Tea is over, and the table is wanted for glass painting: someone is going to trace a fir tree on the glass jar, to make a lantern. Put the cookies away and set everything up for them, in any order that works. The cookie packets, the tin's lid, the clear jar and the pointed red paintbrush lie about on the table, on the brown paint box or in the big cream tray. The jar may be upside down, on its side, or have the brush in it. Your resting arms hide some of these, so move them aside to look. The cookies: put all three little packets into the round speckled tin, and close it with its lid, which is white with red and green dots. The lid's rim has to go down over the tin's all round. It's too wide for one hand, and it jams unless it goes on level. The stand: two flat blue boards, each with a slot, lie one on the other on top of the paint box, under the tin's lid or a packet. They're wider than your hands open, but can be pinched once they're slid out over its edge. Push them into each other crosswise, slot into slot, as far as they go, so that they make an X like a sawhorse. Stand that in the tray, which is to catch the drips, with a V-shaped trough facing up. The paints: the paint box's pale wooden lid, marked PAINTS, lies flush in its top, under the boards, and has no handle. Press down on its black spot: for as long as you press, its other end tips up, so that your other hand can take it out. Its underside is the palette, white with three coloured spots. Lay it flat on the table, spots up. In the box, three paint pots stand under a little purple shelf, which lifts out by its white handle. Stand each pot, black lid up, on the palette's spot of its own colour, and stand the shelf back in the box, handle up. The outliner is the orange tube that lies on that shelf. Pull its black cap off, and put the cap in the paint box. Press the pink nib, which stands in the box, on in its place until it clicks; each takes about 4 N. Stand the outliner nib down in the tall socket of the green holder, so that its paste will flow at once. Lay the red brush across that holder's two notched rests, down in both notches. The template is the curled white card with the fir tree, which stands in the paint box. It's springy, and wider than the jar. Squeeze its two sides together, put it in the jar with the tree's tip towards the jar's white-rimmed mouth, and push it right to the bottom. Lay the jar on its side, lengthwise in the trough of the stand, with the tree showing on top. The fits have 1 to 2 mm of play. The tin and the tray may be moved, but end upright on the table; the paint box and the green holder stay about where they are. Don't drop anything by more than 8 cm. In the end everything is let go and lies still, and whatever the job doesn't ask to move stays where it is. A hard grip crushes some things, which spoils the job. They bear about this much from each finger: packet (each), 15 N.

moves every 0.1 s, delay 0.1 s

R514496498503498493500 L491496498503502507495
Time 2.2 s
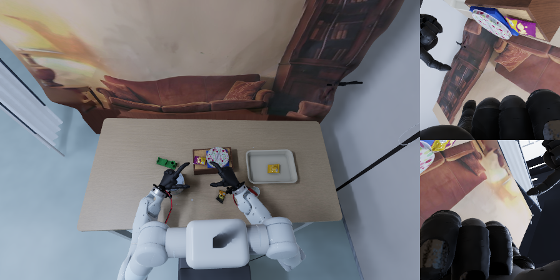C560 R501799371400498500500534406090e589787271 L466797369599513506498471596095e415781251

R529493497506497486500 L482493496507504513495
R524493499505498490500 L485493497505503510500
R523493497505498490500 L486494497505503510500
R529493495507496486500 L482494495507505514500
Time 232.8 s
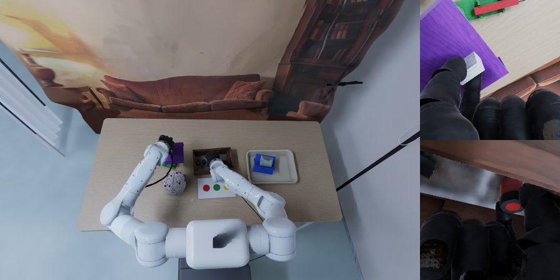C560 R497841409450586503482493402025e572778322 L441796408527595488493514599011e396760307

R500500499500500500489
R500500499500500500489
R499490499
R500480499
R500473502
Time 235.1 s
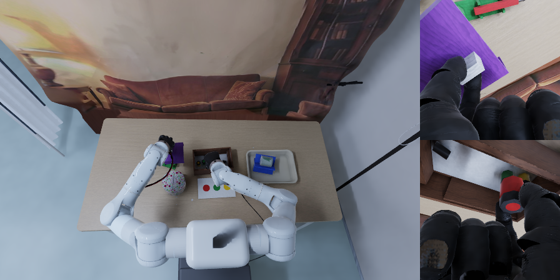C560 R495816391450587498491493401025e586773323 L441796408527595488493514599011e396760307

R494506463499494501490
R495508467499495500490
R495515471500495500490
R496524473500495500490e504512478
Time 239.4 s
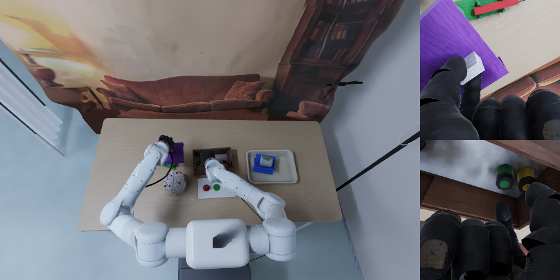C560 R489828404450586501485492401034e571779322 L441796408527595488493514599011e396760307

R499504508500502500500
R499504507
R499503507
R499503507500501500500
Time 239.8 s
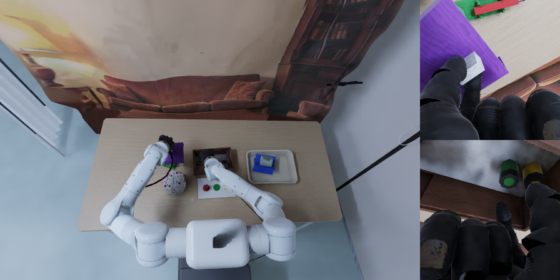C560 R489829407450587502484493402034e568779322 L441796408527595488493514599011e396760307

R499503507500502500500
R499502505
R500501503
hold
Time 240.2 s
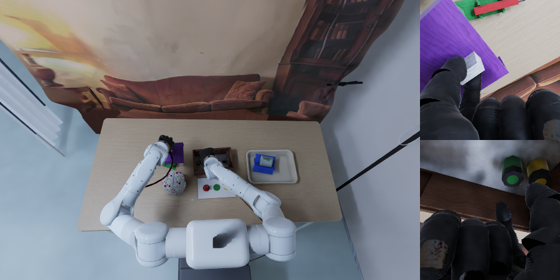C560 R489830408450587503482493402034e567779323 L441796408527595488493514599011e396760307

hold
hold
R498510500
R497521500
R498527498
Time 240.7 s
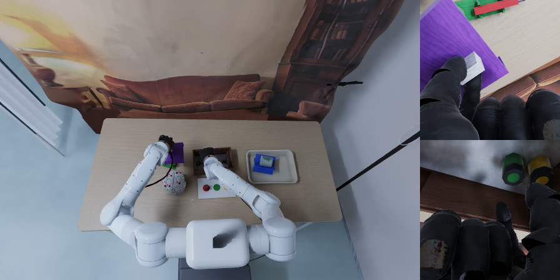C560 R488833409450586504482494402034e565779323 L441796408527595488493514599011e396760307

R500527497
R501519498
R501514497
R500506499499500500475
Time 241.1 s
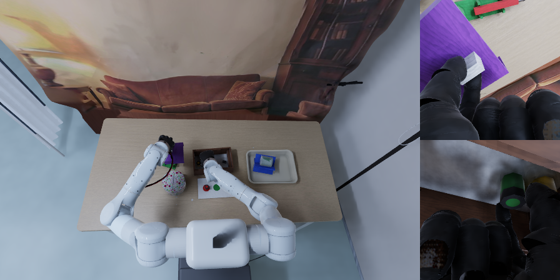C560 R488840409450586503482493402034e563780321 L441796408527595488493514599011e396760307

R499503498499500500475
R500501498499500500489
R500501499499500500489
R500501499500500500489
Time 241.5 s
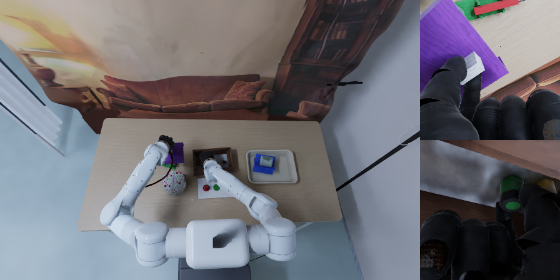C560 R488841409450586503482492402025e563780321 L441796408527595488493514599011e396760307

R500491499
R500481499
R499474501
R499473502
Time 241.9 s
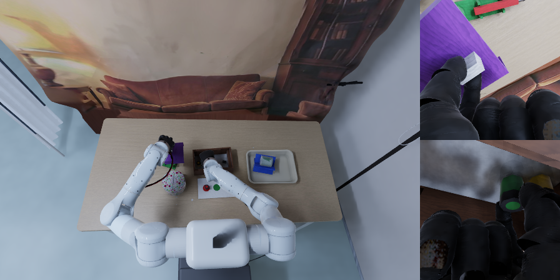C560 R488835408450587502482492402025e564780322 L441796408527595488493514599011e396760307

R499484501
R499493501
hold
hold
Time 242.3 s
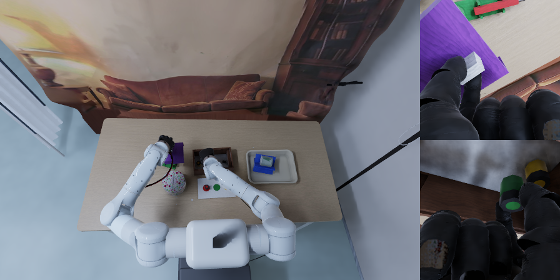C560 R488831408450586502482492402025e567779323 L441796408527595488493514599011e396760307

hold
R502485498500499500490
R503471496
R508465483501493500490
R513468469501488500490
R516481464500488501490
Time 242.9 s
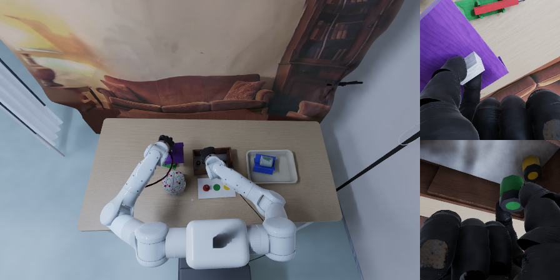C560 R492820402450587498490492401025e575777322 L441796408527595488493514599011e396760307

R513489464500489501490
R514494467500491500490
R513499467500491500490
R514504466500490500490
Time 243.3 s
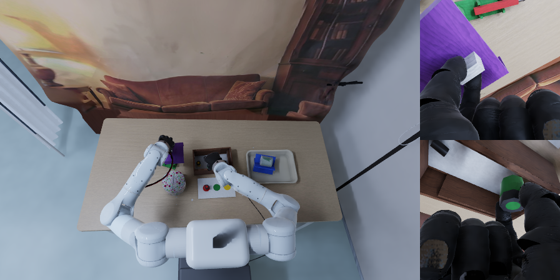C560 R498817389451587492504493400025e590776316 L441796408527595488493514599011e396760307

R513506468499490501490
R511514472499490501490
R511522475500490500490
R511525476499491499490
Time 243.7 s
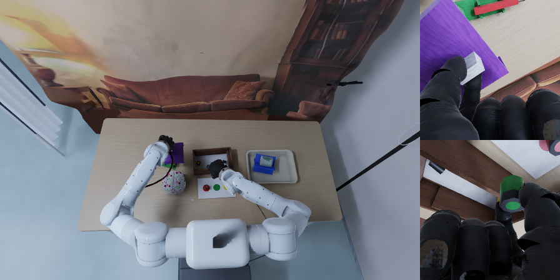C560 R504822378452586485519493402025e600774309 L441796408527595488493514599011e396760307

R510528477499492500490
R509530479500491500490
R510532480499492499490
R507528487499495500490
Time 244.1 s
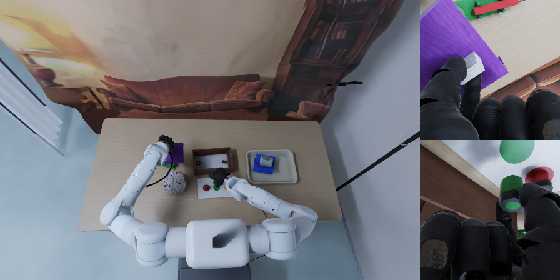C560 R507832370455587479531493405025e604773304 L441796408527595488493514599011e396760307

R504527492499497500490
R503522495
R501517497
R499509498499500500515e496505495
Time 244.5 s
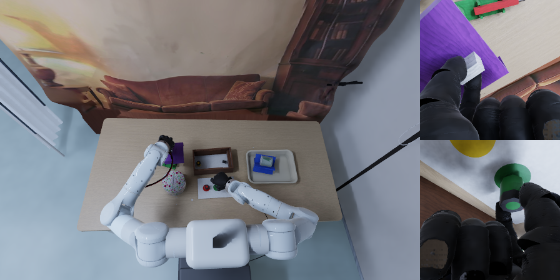C560 R509840368455586477533493406025e605773302 L441796408527595488493514599011e396760307

R499504498499500500515e497504496
R500501499500500500507
hold
hold
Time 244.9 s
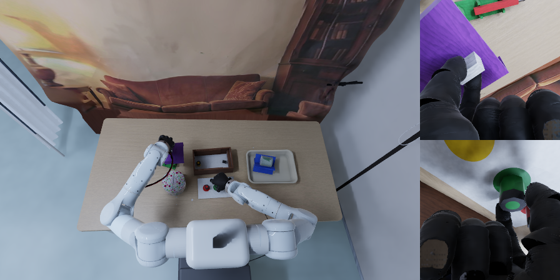C560 R508841368455587477533493406033e604774301 L441796408527595488493514599011e396760307

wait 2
R500492500
R500483500
R499477500
R499476502
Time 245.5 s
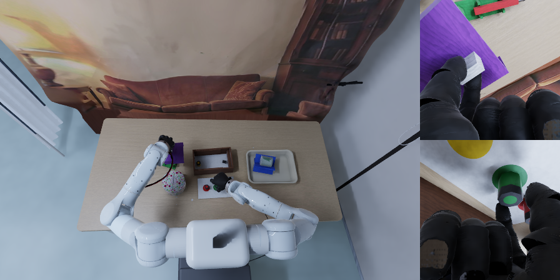C560 R509837367456587477534492406034e605773301 L441796408527595488493514599011e396760307

R499485502
R499493502
hold
hold
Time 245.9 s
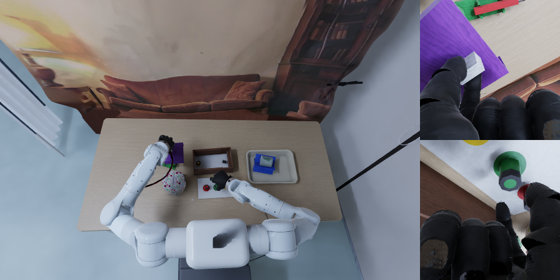C560 R508833368455587477534492406034e605773303 L441796408527595488493514599011e396760307

hold
R490487515500506503500
R480475528500512505500
R476474532500513506500
R478482529500511505500
R482489525500509504500
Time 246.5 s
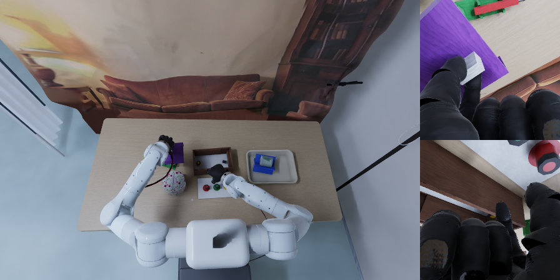C560 R500825378446583485518493402034e597777307 L441796408527595488493514599011e396760307

R482493526500509504500
R481498529500511504500
R481499528500510503500
R480503527500509503500
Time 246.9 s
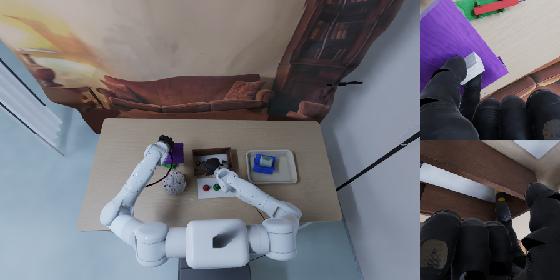C560 R492823389440580492504494400034e586781311 L441796408527595488493514599011e396760307

R481507528500510504500
R483509524500509503500
R491506514500506501500
R492505512500505502500
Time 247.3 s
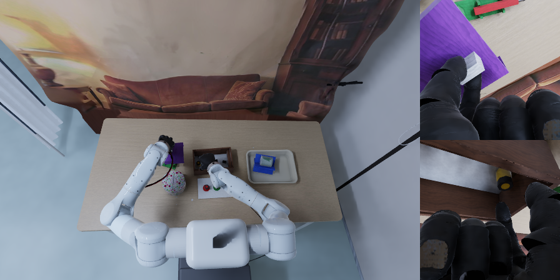C560 R485825397436577499493493400034e575783314 L441796408527595488493514599011e396760307

R492507513501505502500
R492508512500504502500
R494506510500504501500
R495504509500503501500
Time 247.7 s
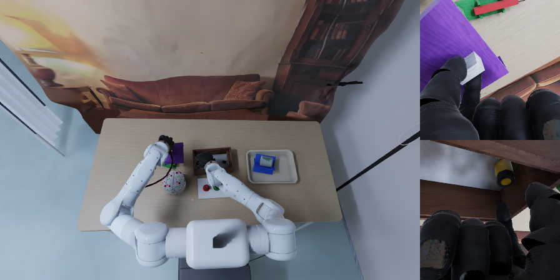C560 R482828402434575504487493401034e570784315 L441796408527595488493514599011e396760307

R495504506500502501500
R496504506500502501500
R496503506500502501500
R496503506500503501500
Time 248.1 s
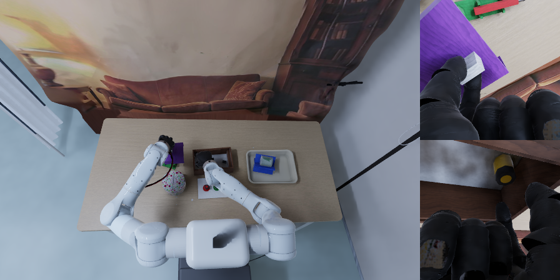C560 R480829404434575506484493402034e566784315 L441796408527595488493514599011e396760307

R497503505
R498501503
R500500502
hold
